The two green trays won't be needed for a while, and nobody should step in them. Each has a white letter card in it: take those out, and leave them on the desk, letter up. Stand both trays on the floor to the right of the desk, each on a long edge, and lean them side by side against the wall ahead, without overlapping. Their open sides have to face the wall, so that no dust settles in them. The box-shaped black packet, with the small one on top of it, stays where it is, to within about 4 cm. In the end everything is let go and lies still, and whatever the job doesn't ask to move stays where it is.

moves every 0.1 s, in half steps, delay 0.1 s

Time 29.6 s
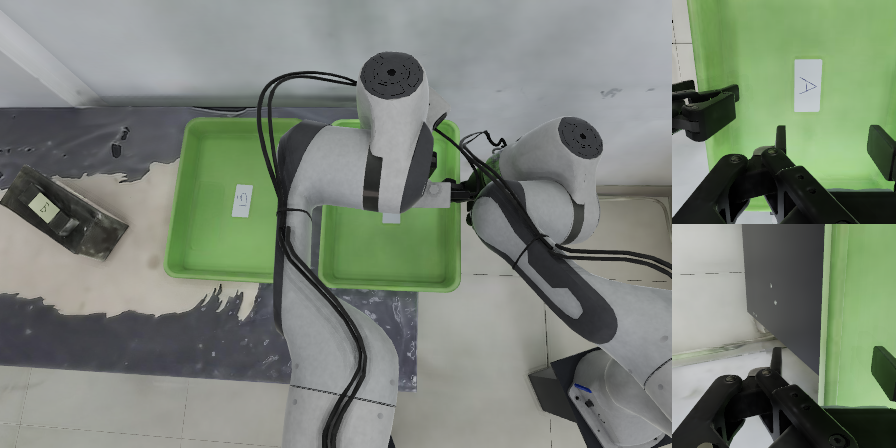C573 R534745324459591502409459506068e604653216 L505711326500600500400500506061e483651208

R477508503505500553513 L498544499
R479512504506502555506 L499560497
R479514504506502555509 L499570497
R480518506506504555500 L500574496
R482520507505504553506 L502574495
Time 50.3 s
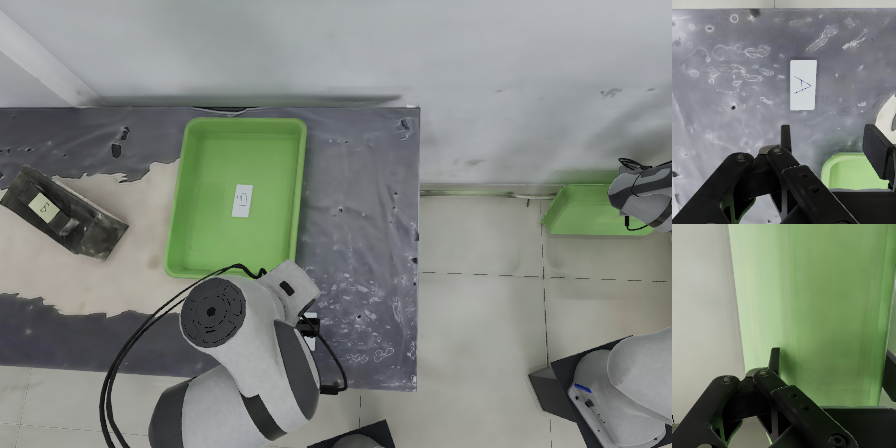C573 R682874365502598519508481598069e661715306 L458707262500600500400500506055e508661155

R493482521531496498500
R491482520531494498500
R492478514524494500500
R491472505515494500500
R492446499511494500500
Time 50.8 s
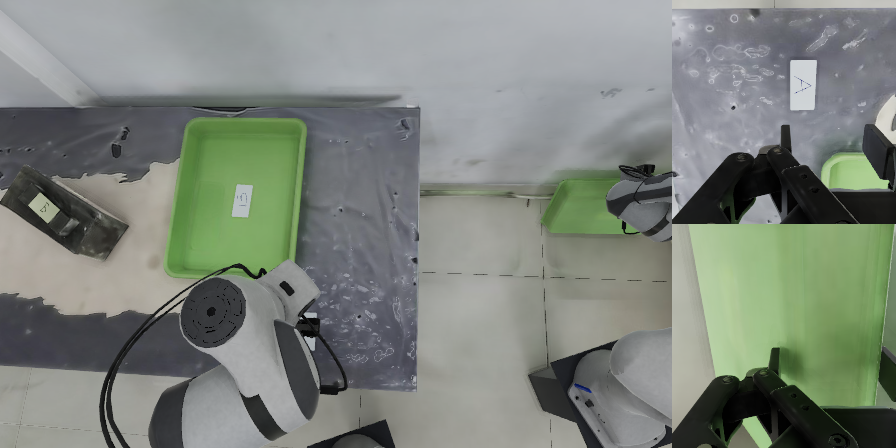C573 R682872369503594534509466594069e669717302 L458707262500600500400500506055e508661155

R490422493507494499500
R487394470505492498500
R487374446503492499500
R485358419503492499500
R483352399500494500500
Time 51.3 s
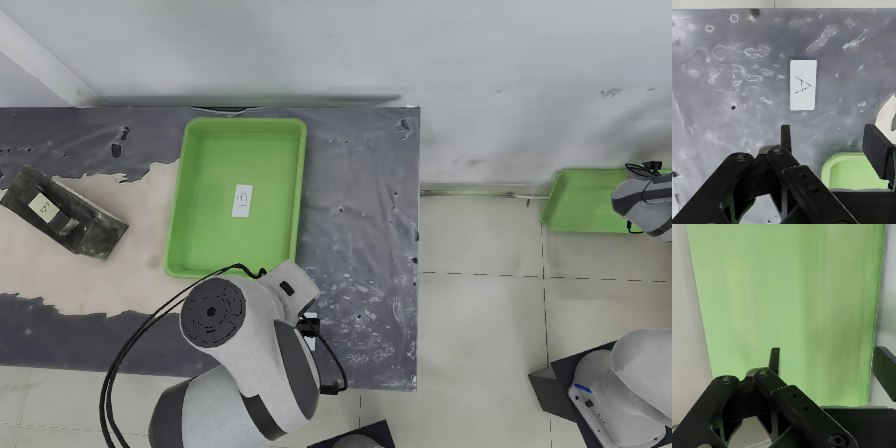C573 R683863368503593537509463592069e671711299 L458707262500600500400500506055e508661155

R482382411500494500500
R482416433500492500500
R479446458501492498500
R479466473501492498500
R481476483503492499500
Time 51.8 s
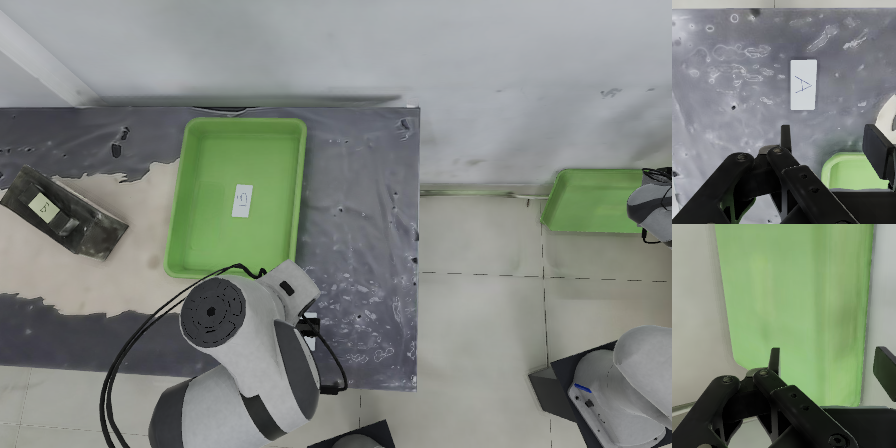C573 R683849358503593536510464593069e672696291 L458707262500600500400500506055e508661155

R486478487503492497500
R491478491503494497500
R497482492
R500488496
R501494498
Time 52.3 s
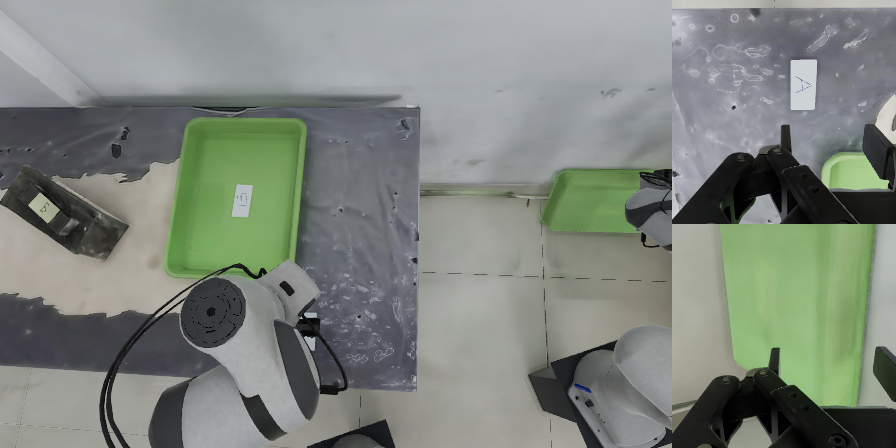C573 R680847357502593537507463593069e672694290 L458707262500600500400500506055e508661155

hold
R501504503
R501506503
R500506504
R500506504
R500506504
R500506504
R500506504
R501506503
R496500505498498499500e497498503
R488484508494492499500e479478504
R474460510488482497500e451448502
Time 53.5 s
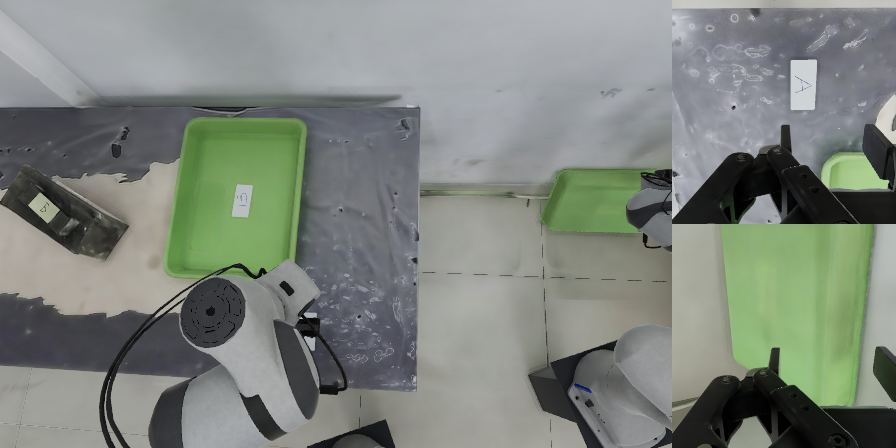C573 R680845356502593538505462593069e671691289 L458708262500600500400500506055e508661155

R458428510480474496500e417412496
R441388505475464493500e381374482
R426350494469462491500e350344458
R408318477465460489500e330328425
R389298455465460489500e320324388
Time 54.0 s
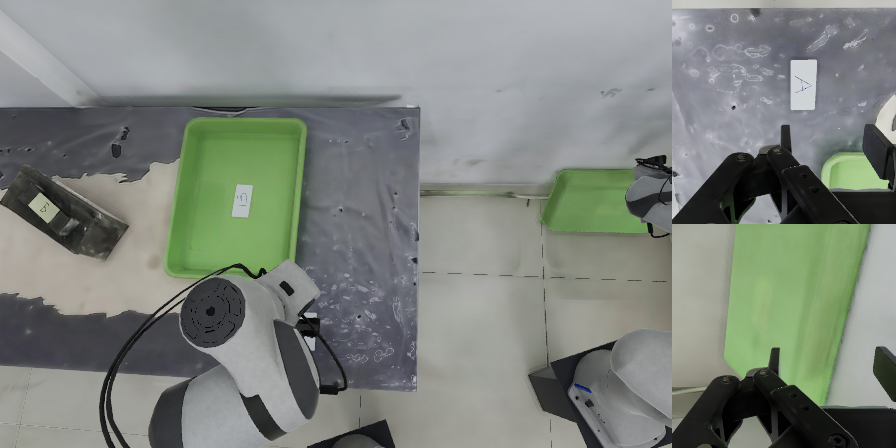C573 R671834361498596528485472595069e659680288 L458708262500600500400500506055e508661155

R375288432466462492500e325336351
R366288408469464495500e344354318
R402344415479478497500e393398350
R402356404482480501500e417420337
R401370393483480503500e439438331
